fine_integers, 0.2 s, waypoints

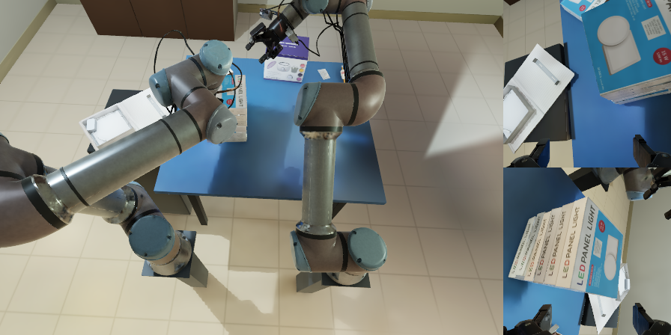R 706 51 290, -37 70 -61, -21 58 79, 87. L 416 231 304, 28 35 -89, -9 -91 -39, 88. Camera -189 28 986, 49 1 -87, 5 -100 2
70613,5066,29032,5260,-25663,-12345,8716,41566,23128,30378,-27212,2094,-3642,8760

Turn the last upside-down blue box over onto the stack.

71013,5085,28832,5424,-25930,-12119,4760,41456,23181,30466,-27224,2093,-3605,8724
